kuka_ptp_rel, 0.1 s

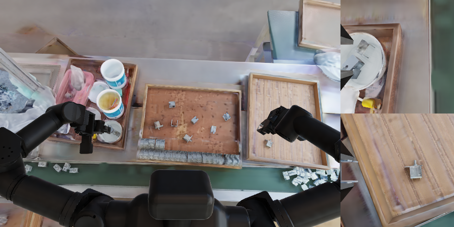R joints 49 -119 -21 -104 119 -34 -31, 407 -407 148, 9 13 -99, -87 48 -1, 30. L joints 66 108 42 -98 -49 -48 -23, 365 354 119, 10 -20 -98, -1 98 -20, 38. Camera 47 19 1227, 36 2 -93, 5 -100 0

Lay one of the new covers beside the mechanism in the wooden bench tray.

R: PTP_REL {A1 -0.28, A2 1.01, A3 1.43, A4 0.53, A5 2.25, A6 1.90, A7 -0.68}
R: GRIP(0.0)
L: GRIP(38.0)
